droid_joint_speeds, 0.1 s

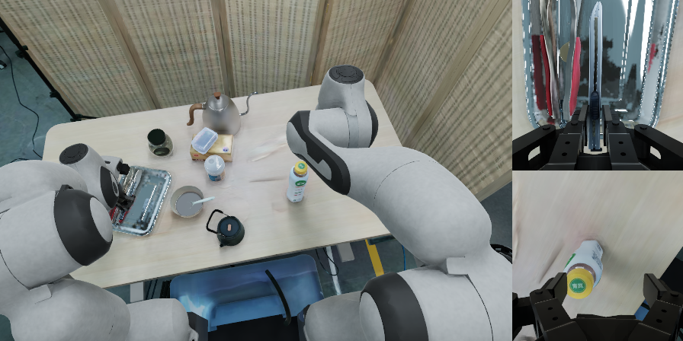R joints 7 -18 -4 -141 -1 123 13, 435 -228 280, 0 0 -100, -81 -59 0, 70. L joints 9 3 12 -152 -1 154 -12, 395 401 96, -1 0 -100, -20 -98 0, 12. Camera -41 -26 1096, 48 -2 -88, -6 -100 -1

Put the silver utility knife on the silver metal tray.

[0.00, 0.00, 0.00, 0.00, 0.00, 0.00, 0.00, 0.17, 0.00, 0.23, -0.01, 0.02, -0.13, 0.20, 0.10, 1.00]
